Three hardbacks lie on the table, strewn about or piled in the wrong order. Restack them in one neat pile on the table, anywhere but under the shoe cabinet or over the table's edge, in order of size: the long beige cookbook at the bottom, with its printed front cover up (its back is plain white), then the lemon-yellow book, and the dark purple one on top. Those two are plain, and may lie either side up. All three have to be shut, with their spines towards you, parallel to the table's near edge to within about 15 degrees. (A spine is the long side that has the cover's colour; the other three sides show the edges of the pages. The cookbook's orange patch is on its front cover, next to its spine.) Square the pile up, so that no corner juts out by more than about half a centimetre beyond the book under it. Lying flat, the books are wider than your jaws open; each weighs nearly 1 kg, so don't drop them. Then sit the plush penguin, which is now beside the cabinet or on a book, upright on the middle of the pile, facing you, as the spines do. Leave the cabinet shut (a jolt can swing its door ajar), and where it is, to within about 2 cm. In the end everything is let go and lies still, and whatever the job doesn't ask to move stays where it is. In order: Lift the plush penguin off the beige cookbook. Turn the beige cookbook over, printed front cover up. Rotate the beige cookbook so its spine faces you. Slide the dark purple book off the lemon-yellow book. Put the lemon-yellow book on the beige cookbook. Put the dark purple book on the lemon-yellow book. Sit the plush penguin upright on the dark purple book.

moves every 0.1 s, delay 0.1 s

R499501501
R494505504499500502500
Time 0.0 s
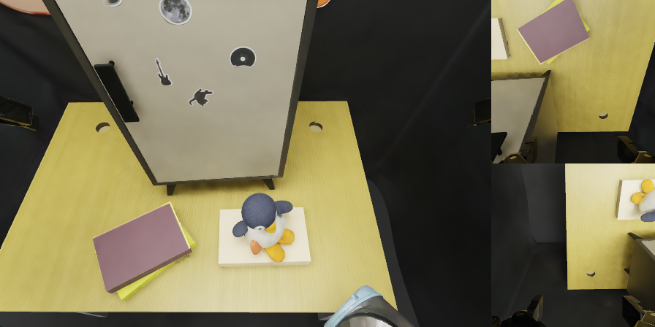C558 R595588327500588548400499502087 L404590329500589546400500501087

R487512509497501504500
R478520515494502507500
R467529520492503509500
R455537525489504511500
R443545527487504511500
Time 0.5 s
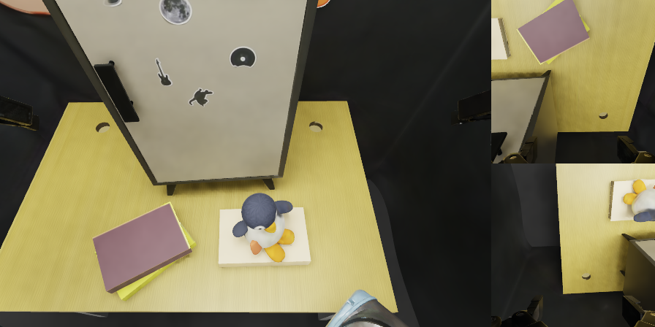C558 R590592330496590544400494503087 L404590329500589546400500501087

R431553528484505511500
R419559526482506510500
R408565522481507508500
R399570516480507506500
R392574508480508503500
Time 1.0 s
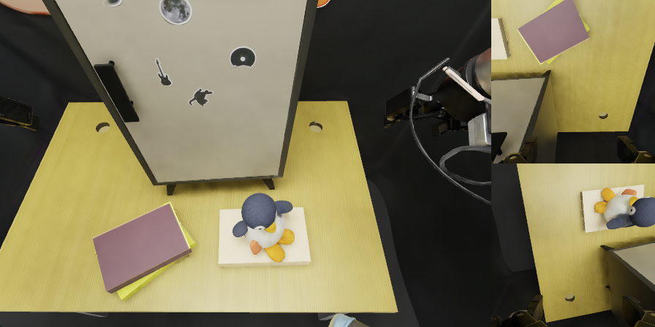C558 R572606338488594531402485510087 L404590329500589546400500501087

R415557503484506501500
R413558495485506499500
R412559488486506497500
R406564480486506495500
R403566473487506493500
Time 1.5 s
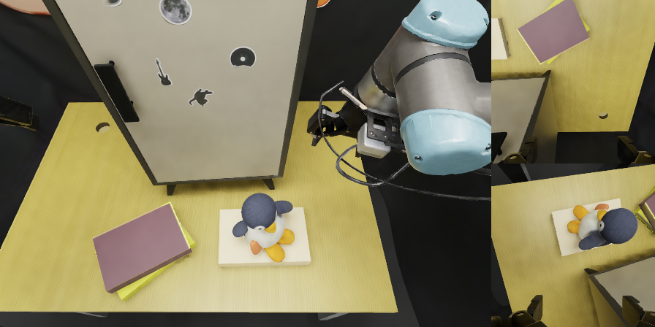C558 R544625340487598515403485519087 L404590329500589546400500501087

R407564467489506492500
R416559464491505491500
R428552464493505492500
R442543468495504493500
R458531475496503495500
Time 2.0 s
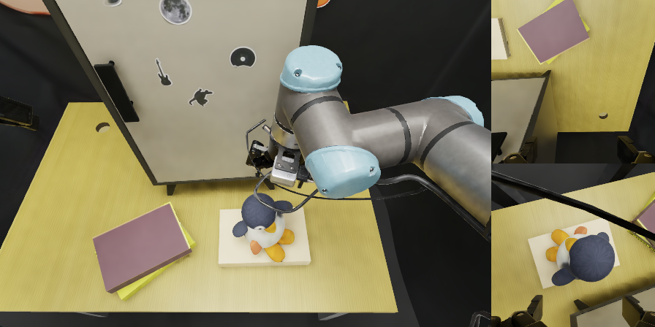C558 R514645330496600502404496527087 L404590329500589546400500501087

R474520483498502496500
R485512490
R493507495
R496504498
R498502499
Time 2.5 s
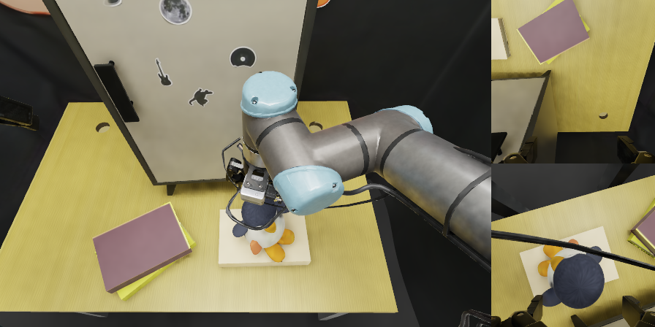C558 R506651325500600500404500529087 L404590329500589546400500501087

hold
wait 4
R501506500
R501512500
R501518500
R501521500
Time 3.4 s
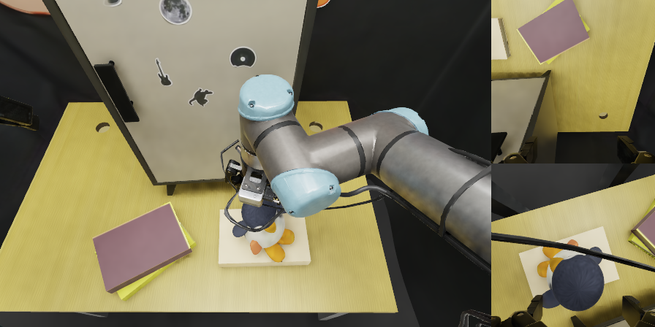C558 R506652325500600500404500529087 L404590329500589546400500501087

R501523500
R501524500
R501523500
R501522500
R501519500
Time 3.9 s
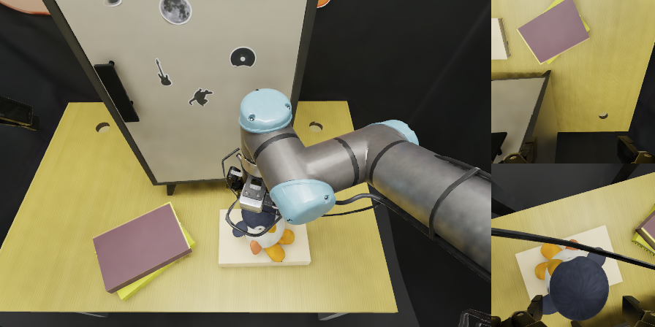C558 R506659325500600500404500529087 L404590329500589546400500501087

R501517500
R501516500
R501515500
R501514500
R501512500
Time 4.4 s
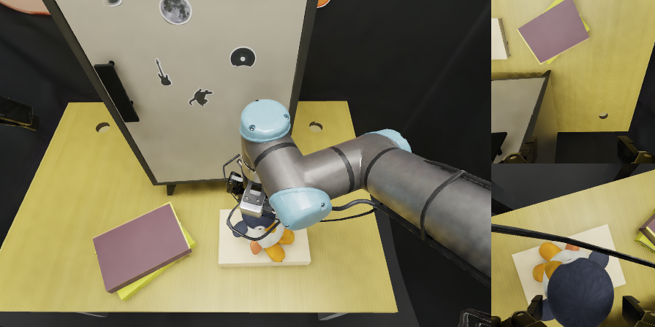C558 R506664325500600500404500529087 L404590329500589546400500501087

R500511500
R500510500
R500509500
R500509500
R501508500
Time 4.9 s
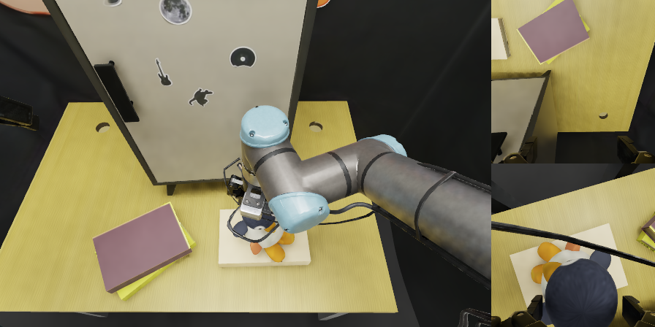C558 R506667325500600500404500529087 L404590329500589546400500501087

R501507500
R501506500
R500506500
R500505500
R500505500
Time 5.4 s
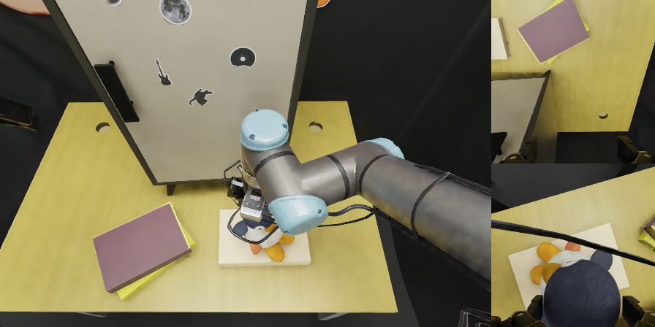C558 R506670325500600500404500529087 L404590329500589546400500501087

R500505500
R500505500
R501504500
R501504500
R501504500
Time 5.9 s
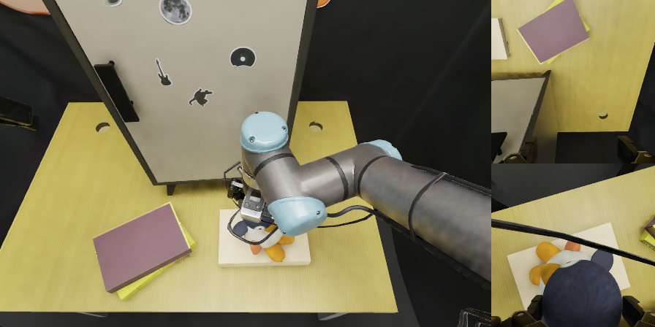C558 R506671325500600500404500529087 L404590329500589546400500501087

R500504500
R500505500
R500504500
R500503500
R501502500
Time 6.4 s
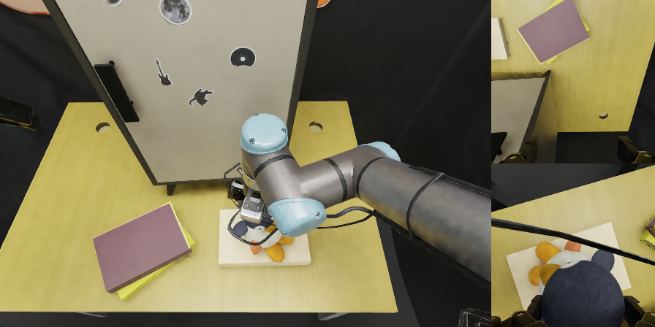C558 R506672325500600500404500529087 L404590329500589546400500501087

hold
hold
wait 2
R500500500500500500460
R500500500500500500460
R499500500500500500460
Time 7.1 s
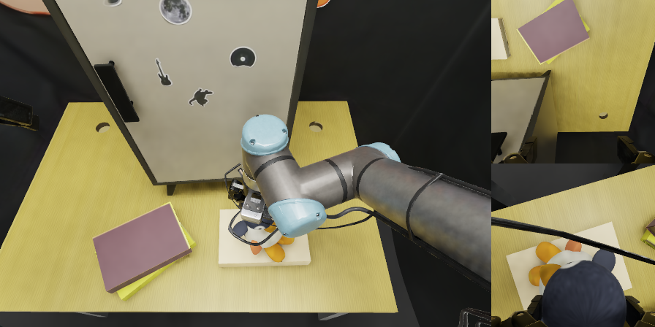C558 R506673325500600500404500529087 L404590329500589546400500501087

hold
R500500500500500500460
R500500500500500500460
R500500500500500500460
R500500500500500500460
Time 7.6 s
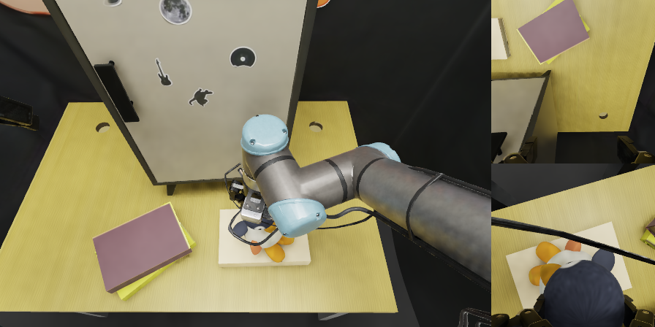C558 R506673325500600500404500529078 L404590329500589546400500501087

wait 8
R500497500
R500494500
R500477500
R500460500
R499463500
R499470500
R499481500
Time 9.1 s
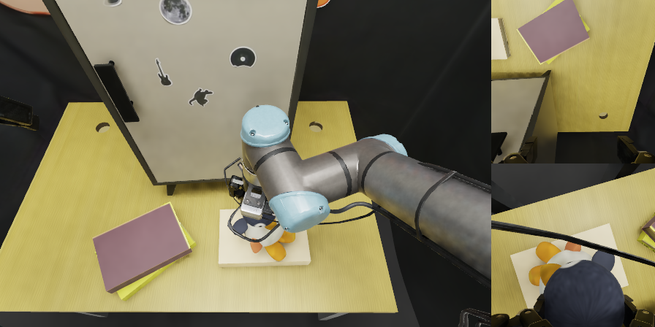C558 R506666325500600500404500529078 L404590329500589546400500501087

R499489500
R499494500
R499496500
R500497500
R500499500
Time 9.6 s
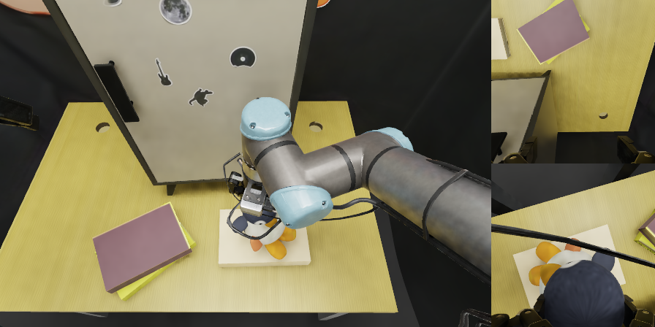C558 R506663325500600500404500529078 L404590329500589546400500501087

hold
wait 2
R509501506500502500490
R534501518500507500490
R568502532500515500490
R602503541500522500490
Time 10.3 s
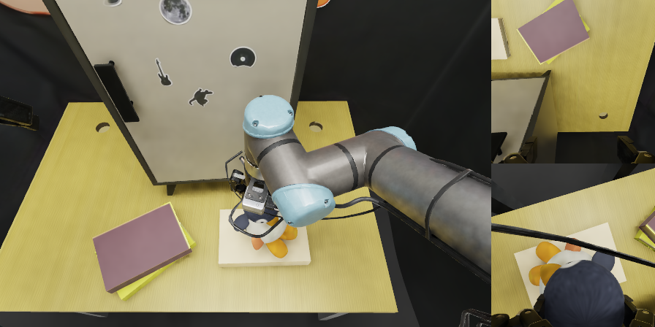C558 R507662326500600500405500530078 L404590329500589546400500501087

R625504542500527500490
R603503531500522500490
R599503523500521500490
R578503514500516500490
R556502509500511500490
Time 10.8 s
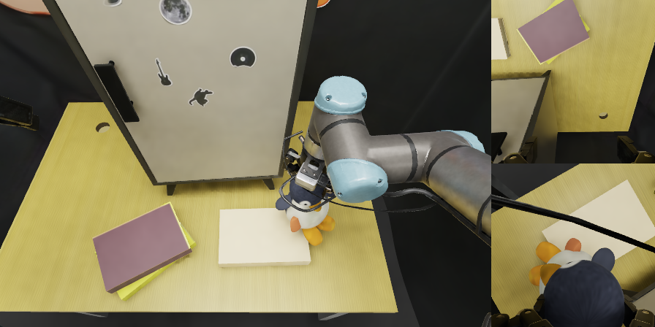C558 R537663337500600500414500550078 L404590329500589546400500501087

R536502504500507500490
R520501502500504500490
R510501501
R504501500
R502501500
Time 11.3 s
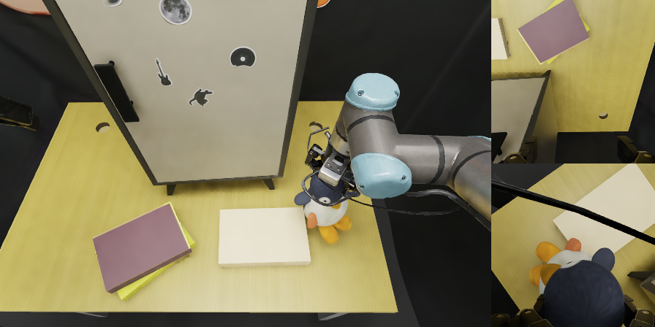C558 R550663339500600500419500558078 L404590329500589546400500501087

hold
hold
R501499506500501500490
R505498522500505500490
R510497547500511500490
R518497576499518500490
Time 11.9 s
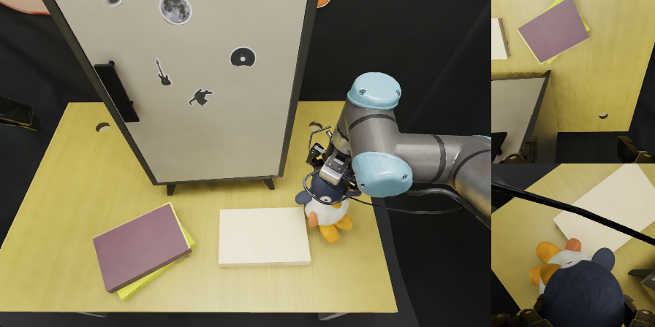C558 R551663341500600500420500560078 L404590329500589546400500501087

R526501602499524501490
R534508623499529501490
R529509600500524500490
R534516606500526500490
R537524607500527500490
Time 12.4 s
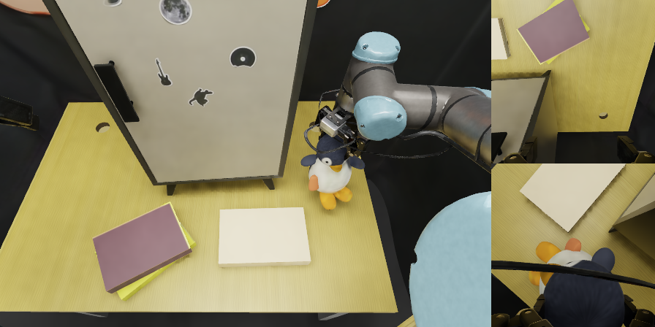C558 R559664369500600500436500577078 L404590329500589546400500501087

R542532612500529500490
R544538608500529500490
R540538594500526500490
R532532571500520500490
R521523546500513500490
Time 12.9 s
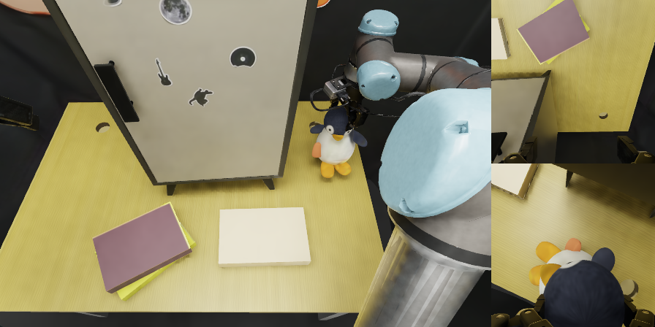C558 R571672401500600500460500592078 L404590329500589546400500501087

R512515526499508500490
R506508513499504500490
R502505506
R500503503
R500502502
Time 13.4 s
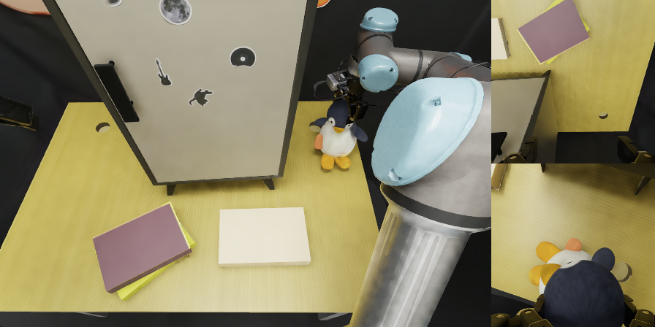C558 R575677410500600500469500595078 L404590329500589546400500501087

hold
hold
hold
hold
hold
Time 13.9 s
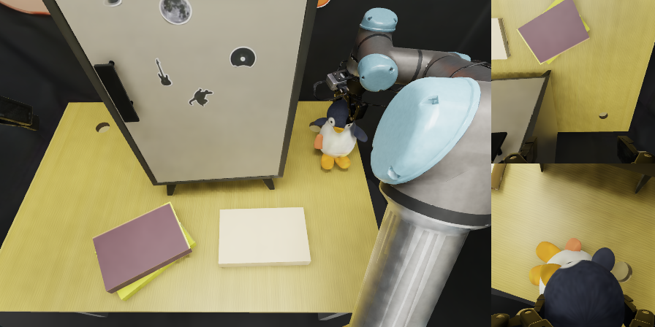C558 R575677410500600499469501595078 L404590329500589546400500501087

R499502499
R499504499
R499506499
R499508499
R500508500
R500508500
R500507500
R500507500
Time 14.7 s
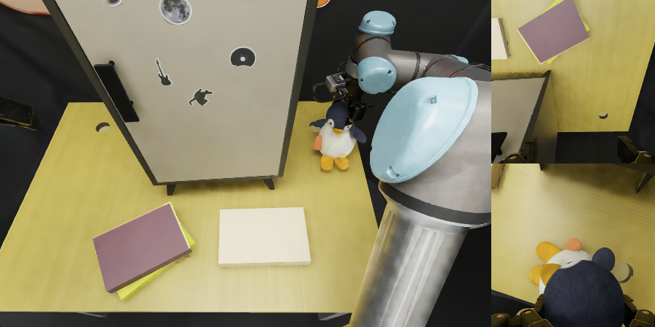C558 R575679410500600500469501595078 L404590329500589546400500501087

R500506499
R500506499
R500506499
R500505500
R500505500
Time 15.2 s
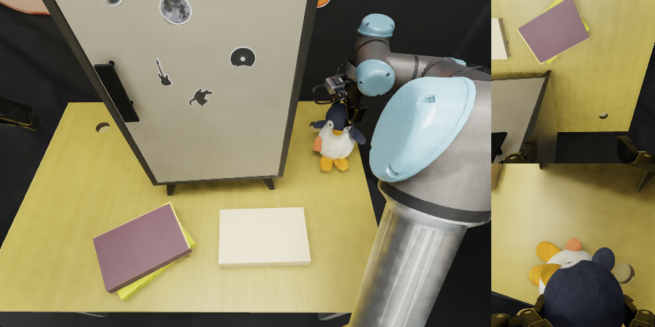C558 R575681410500600500469501595078 L404590329500589546400500501087

R500505500
R500505500
R500505499
R500504499
R500504499
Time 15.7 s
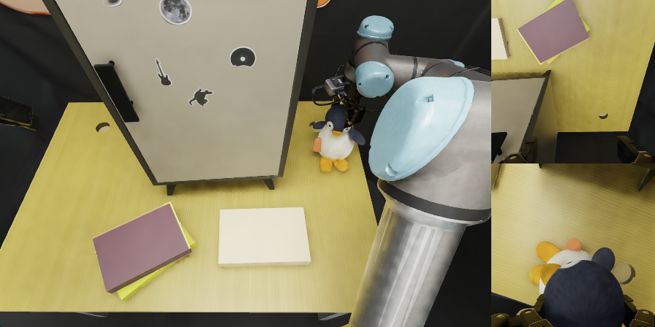C558 R575682410500600500469501595078 L404590329500589546400500501087

R500504499
R500504500
R500503500
R500503500
hold
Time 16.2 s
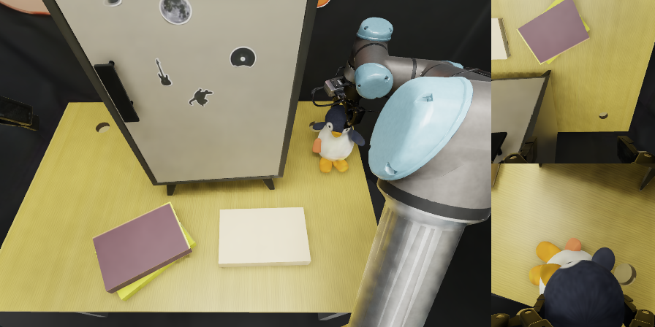C558 R575683410500600500469501595078 L404590329500589546400500501087

hold
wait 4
R500500499500500500514
R500500499500500500510
R500500499500500500510
R500500499500500500510
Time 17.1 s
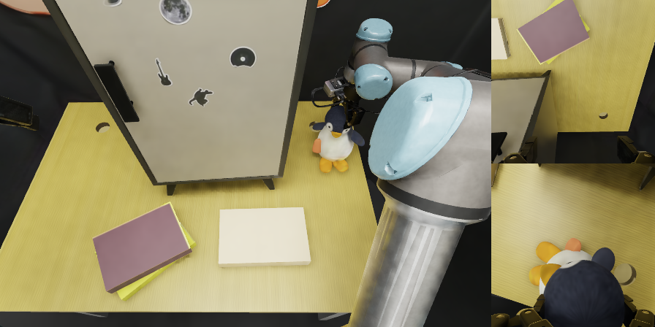C558 R575683410500600500469500595078 L404590329500589546400500501087

R500500499500500500510
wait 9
R500497501
R500495501
R500480500
R500466500
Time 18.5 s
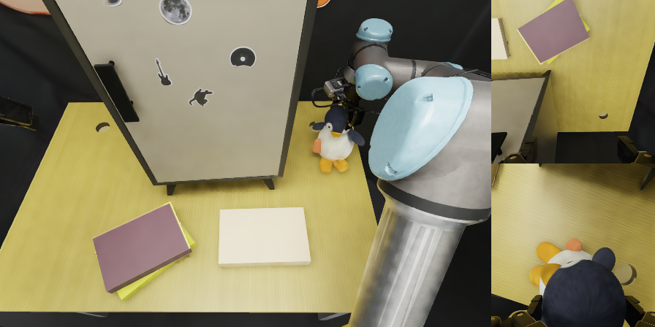C558 R575683410500600500469500595088 L404590329500589546400500501087

R500454500
R500446500
R500446500
R500448500
R500462500
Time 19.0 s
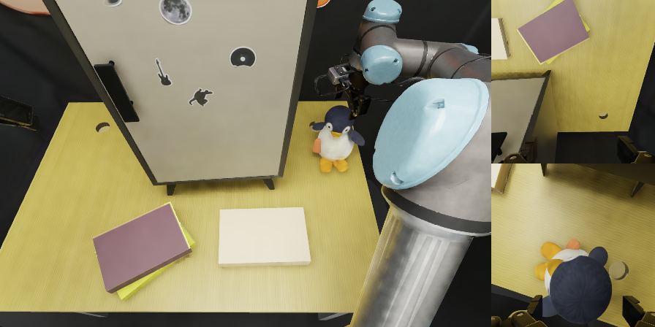C558 R575670410500600500469500595088 L404590329500589546400500501087

R500475500
R500486500
R500493500
R500497500
hold
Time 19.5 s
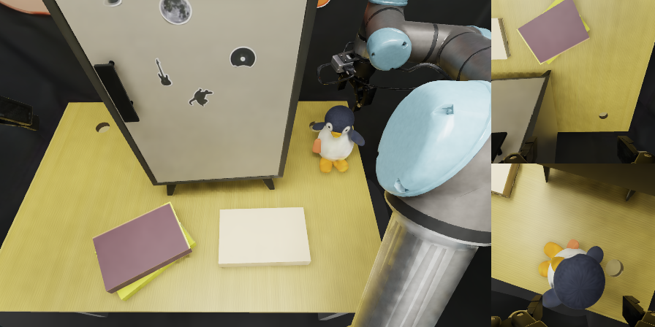C558 R575662410500600500469500595088 L404590329500589546400500501087

hold
R500503501
R500503501
R500503501
R500503500
R500503500
R500502500
R500502499
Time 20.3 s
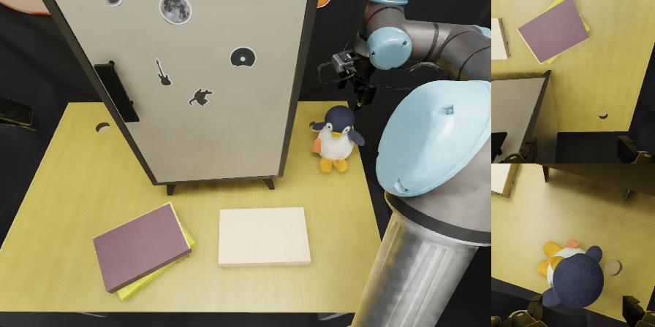C558 R575662410500600500469500595088 L404590329500589546400500501087

hold
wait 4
L503503500500499499500
L511512500499496496500
L523525499498492493500
L535539497497487489500
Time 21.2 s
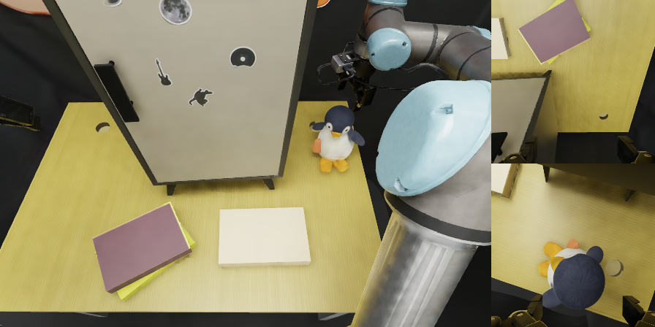C558 R575662410500600500469500595088 L405591329501589545400501499087

L545550494495483486500
L551557491494481484500
L551559489494480484500
L546554488494482486500
L536543489495486489500
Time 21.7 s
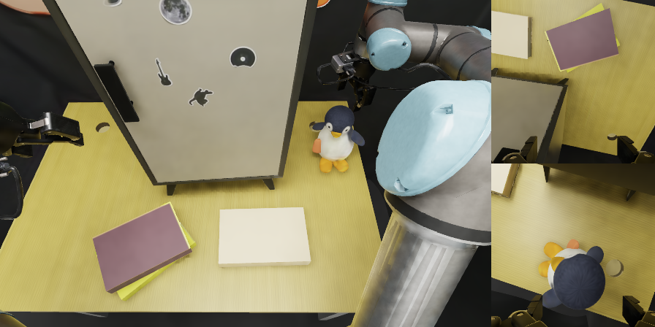C558 R575662410500600500469500595088 L418606328506591542403515482087

L524529492497490493500
L514517495498494496500
L507509497499497498500
L503505499
L501502499
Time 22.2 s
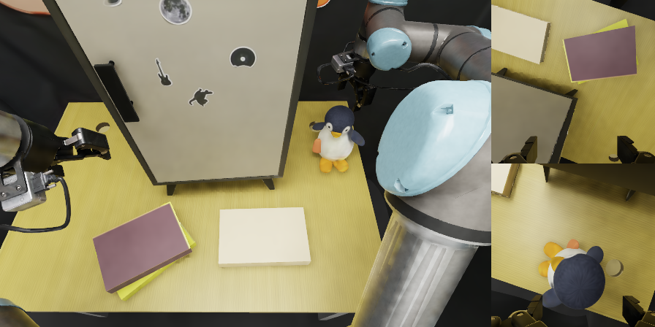C558 R575662410500600500469500595088 L425614325509592539406521472087

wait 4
L501501501
L505505504499498499500
L512512508498496497500
L520520513497492495500
L529530518496489493500
